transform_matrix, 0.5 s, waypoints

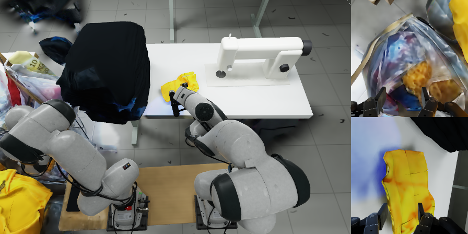R 471 -76 825, 72 19 -67, 64 18 74, 53. L 226 729 554, 6 16 -99, -65 75 8, 61. Camera -149 -38 1696, 48 1 -88, -2 -100 -2
right matrix: -0.260 0.643 0.720 0.471 0.966 0.179 0.188 -0.076 -0.008 0.744 -0.668 0.825; gripper: 0.053
left matrix: -0.757 -0.651 0.058 0.226 -0.637 0.754 0.160 0.729 -0.148 0.084 -0.985 0.554; gripper: 0.061

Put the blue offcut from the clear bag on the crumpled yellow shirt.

right matrix: -0.206 0.692 0.692 0.438 0.979 0.143 0.149 -0.126 0.004 0.707 -0.707 0.851
left matrix: -0.591 -0.803 0.077 0.262 -0.790 0.596 0.146 0.758 -0.163 0.026 -0.986 0.530
